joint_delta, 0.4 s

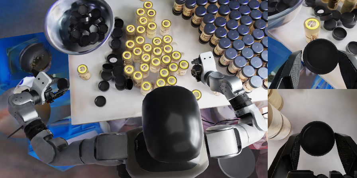R joints -21 -49 16 -8 68 53 -19, 309 -191 27, 60 14 -79, 20 -98 -2, 46. L joints -4 66 21 32 -26 3 -84, 248 328 122, 56 -60 -57, -72 -69 2, 46. Camera -40 78 949, 29 -1 -96, -5 -100 -1

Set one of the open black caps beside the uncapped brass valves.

R504507519530463471523487 L500500500500500500500487
